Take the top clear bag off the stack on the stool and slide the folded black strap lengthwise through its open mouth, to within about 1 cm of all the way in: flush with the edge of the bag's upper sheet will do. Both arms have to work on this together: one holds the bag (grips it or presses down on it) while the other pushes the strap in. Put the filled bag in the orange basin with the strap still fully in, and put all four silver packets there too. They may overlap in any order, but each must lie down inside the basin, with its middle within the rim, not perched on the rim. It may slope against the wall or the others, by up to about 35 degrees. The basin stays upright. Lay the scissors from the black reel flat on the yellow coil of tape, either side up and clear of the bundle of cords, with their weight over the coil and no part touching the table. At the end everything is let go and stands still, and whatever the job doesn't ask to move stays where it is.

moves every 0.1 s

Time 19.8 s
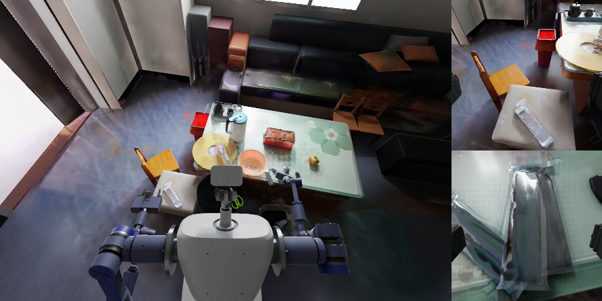C556 R634864435525575561592501461076e624797304 L400798373500538593600504499082e401782218

R500505503501500500470
R500505503501501500483
R499504503
R499503504
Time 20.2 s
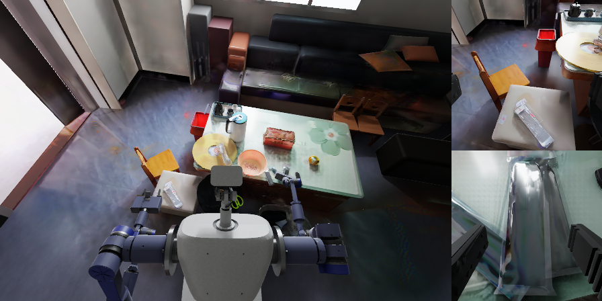C556 R634867435526575561592501460052e623797304 L400798373500538593600504499082e401782218

R500503504
R500502503
R500501502
R500501502502500500500
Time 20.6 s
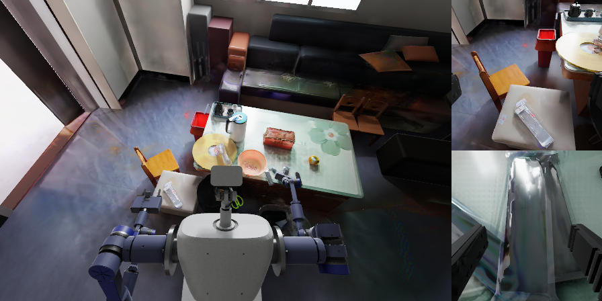C556 R634869436526575561592501460052e622797305 L400798373500538593600504499082e401782218

R500501503
R500501502
R500501502
R500501503
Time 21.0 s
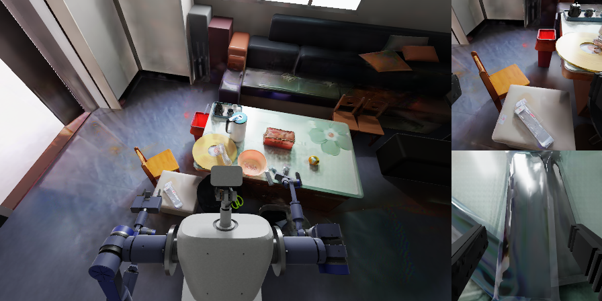C556 R634871436526574562592502460052e622797305 L400798373500538593600504499082e401782218

R500501503501501500500
R500501502
R500501502
R500500503
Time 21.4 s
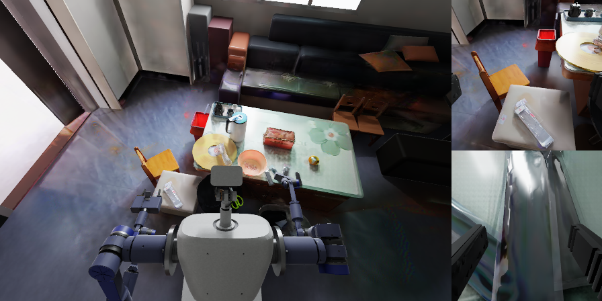C556 R634872436526574562591502459052e621797306 L400798373500538593600504499082e401782218

R500500503
R500501503
R500500502
R500498502
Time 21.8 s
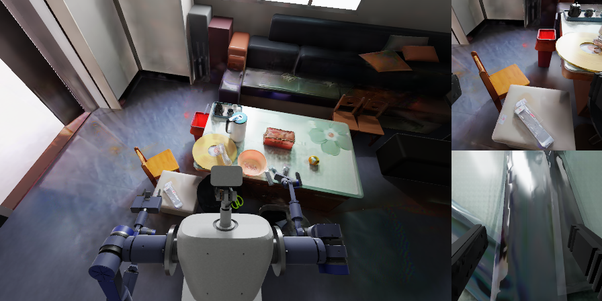C556 R634873437526574562591502459052e620796307 L400798373500538593600504499082e401782218

R500497502
R500497502
R500498501
R500498501
R500498501
R500498501
R500498501
R501498501
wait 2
R500499501500500500494
R500499500500500500494
R500499500500500500489
